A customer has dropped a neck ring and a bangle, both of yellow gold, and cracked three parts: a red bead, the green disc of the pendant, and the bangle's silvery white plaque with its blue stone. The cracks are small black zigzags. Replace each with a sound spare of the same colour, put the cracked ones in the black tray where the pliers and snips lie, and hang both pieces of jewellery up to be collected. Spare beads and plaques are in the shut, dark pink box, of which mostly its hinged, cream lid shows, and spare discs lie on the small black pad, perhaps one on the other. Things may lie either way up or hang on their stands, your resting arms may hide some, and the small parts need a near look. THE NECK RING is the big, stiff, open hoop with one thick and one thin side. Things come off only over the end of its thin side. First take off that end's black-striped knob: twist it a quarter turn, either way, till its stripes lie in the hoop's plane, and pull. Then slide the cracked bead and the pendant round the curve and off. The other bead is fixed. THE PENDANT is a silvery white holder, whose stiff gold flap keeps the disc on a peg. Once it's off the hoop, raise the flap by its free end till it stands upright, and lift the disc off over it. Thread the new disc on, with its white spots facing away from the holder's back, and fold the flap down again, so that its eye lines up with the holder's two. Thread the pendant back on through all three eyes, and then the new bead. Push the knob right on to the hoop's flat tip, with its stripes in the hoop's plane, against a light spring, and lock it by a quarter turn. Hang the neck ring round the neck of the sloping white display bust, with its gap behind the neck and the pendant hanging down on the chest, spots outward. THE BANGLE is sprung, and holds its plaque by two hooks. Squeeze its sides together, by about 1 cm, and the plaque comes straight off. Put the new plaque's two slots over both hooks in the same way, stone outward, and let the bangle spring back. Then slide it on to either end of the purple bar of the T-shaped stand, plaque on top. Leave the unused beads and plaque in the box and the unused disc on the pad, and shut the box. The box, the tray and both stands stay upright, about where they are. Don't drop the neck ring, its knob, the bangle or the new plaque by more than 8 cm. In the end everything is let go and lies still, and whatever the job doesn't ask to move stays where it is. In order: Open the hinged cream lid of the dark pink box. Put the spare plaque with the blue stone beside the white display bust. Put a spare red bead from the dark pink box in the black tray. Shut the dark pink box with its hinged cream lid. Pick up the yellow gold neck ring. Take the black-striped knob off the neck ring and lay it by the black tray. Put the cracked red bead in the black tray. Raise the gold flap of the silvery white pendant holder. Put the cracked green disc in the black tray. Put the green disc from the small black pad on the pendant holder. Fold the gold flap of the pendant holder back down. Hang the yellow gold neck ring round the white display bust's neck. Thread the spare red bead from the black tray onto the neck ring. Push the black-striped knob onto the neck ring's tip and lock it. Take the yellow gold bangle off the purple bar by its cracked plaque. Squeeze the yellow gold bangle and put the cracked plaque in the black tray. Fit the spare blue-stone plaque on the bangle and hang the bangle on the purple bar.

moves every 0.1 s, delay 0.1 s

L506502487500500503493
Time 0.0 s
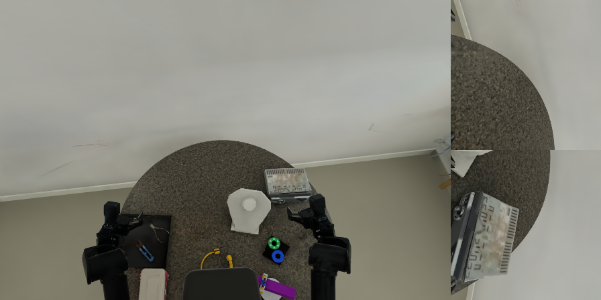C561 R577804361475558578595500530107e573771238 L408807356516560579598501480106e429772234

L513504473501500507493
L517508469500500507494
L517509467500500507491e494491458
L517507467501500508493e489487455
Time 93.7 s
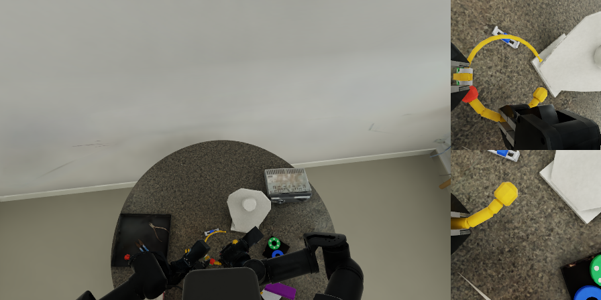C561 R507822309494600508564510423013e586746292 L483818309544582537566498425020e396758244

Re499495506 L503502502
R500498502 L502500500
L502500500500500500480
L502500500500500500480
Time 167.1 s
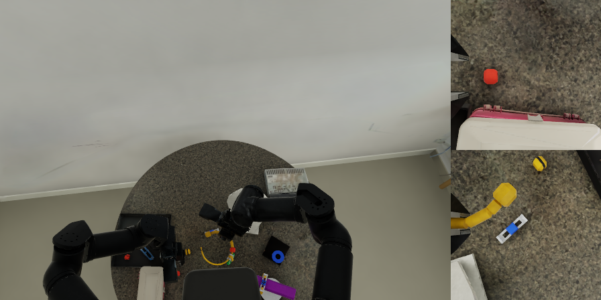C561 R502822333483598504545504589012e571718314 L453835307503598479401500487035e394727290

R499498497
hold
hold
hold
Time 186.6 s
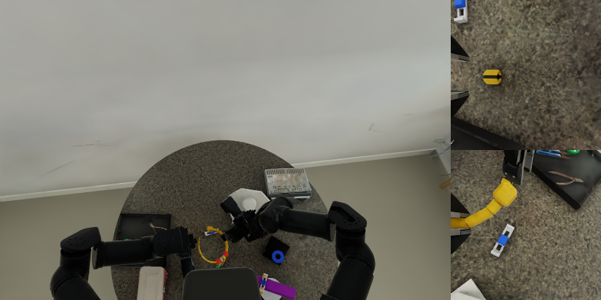C561 R500821331448585501562537569012e590728302 L462833326495598518403500477034e397734288

R492499504505485508490 L502529484
R492498504505484509490 L501524491
R492499503504484509490 L500515499
R493500504505484509490 L500509499
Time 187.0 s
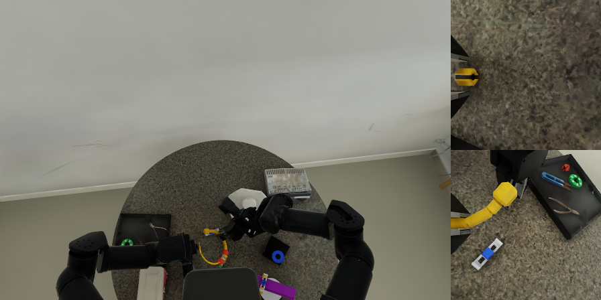C561 R497820332438578493539539583012e589727303 L463842322495598518403500477034e400738287

R496500503503491505490 L500504499
R499502501 L500502499
L500501499499500499466
L500501498499500499466
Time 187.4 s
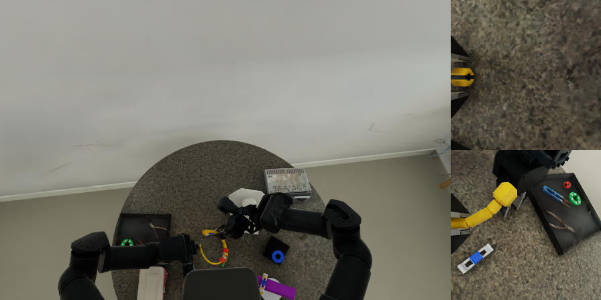C561 R495820332434575488527538588012e588728304 L463844322496598518403500477029e401739287

L499500499500499500477
L499500500500499500481
L500500499499500500481
L500500500500500500481
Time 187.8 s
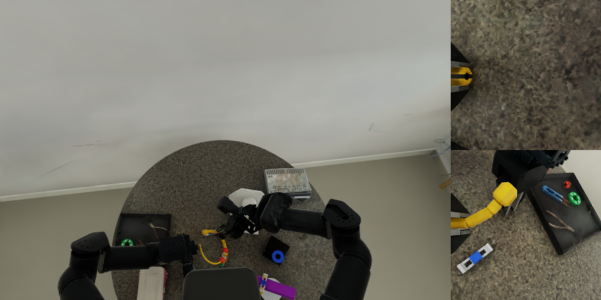C561 R495820332434575488528538588012e588728304 L463844322496598517403500477020e400739287

L500488501
L500475500500500499490
L503467502503500492490
L505466504506501487490
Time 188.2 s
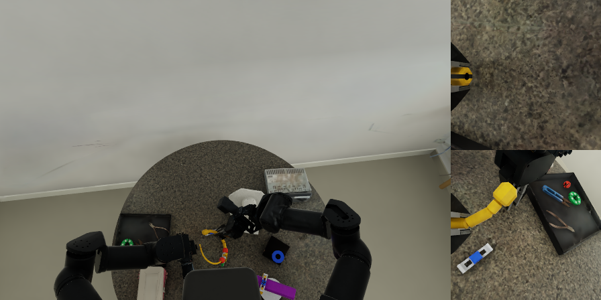C561 R495820332435575488528538588012e588728304 L463838321498598518403502477020e397737286

L505468503506501484490
L507468503507501482490
L505469503507501482490e474488474
L505471502506501483490
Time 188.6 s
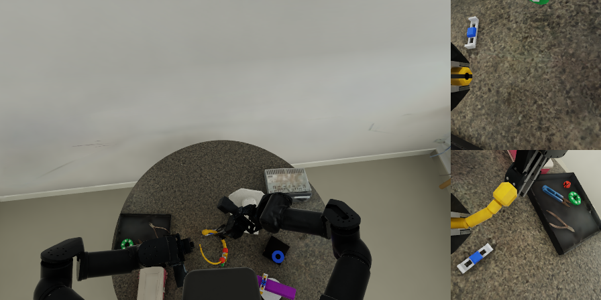C561 R495820332435575488528538588012e588728304 L466825322522594526406527480020e386730279

L505472501506501483490
L505472501507501483490
L504472501507501483490
L505472501506501483490
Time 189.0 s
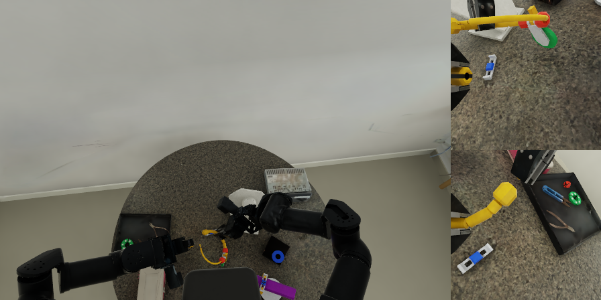C561 R495820332435575488528538588012e588728304 L469813323545582534416552486020e379725270

L504473501506501483490
L504475501505501485490
L502485500503501491490
L506491501503500493490
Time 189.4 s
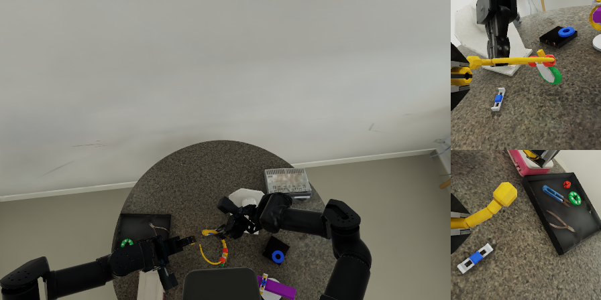C561 R495821332435575488528538588012e588728304 L471803324563567539430571492020e374722264

L511494502503500492490
L508497501502501495490
L506503502
L506505502
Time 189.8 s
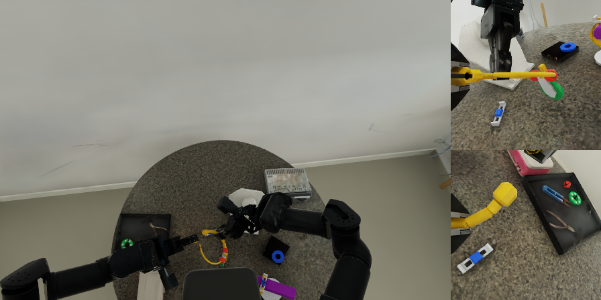C561 R495821332435575488528538588012e588728304 L474801324568561541435576495020e375722263

L508505502
L507505501
L506505501
L505505501
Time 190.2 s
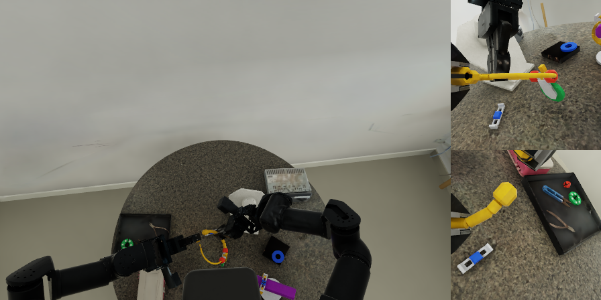C561 R495821332435575488528538588012e588728304 L476802326568560541436576495020e376724265

L505505501
L504504500
L502502499
hold
